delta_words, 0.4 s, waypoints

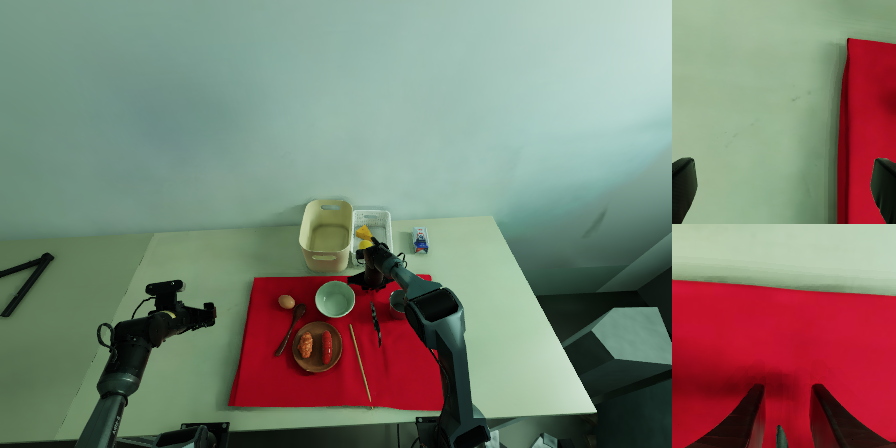R 90 882 495, -1 100 8, 100 0 6, 25. L -393 703 329, -8 83 55, 99 0 14, 100. Camera 920, -3 75 66, 100 3 0

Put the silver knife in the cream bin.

R down 27 tipaway 0 open 1 L right 0
